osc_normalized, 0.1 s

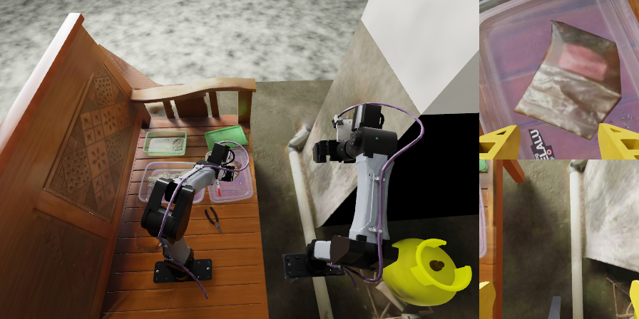R 271 -276 318, 47 1 -88, 0 -100 -1, 93. L 370 84 64, 49 -14 -86, -23 -97 3, 50. Camera -155 45 971, 54 -3 -84, -5 -100 0

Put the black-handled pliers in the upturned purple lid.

[0.000, 0.000, 0.000, 0.000, 0.000, 0.000, -1.00, -0.084, 0.038, 0.004, 0.000, 0.070, 0.086, 0.10]
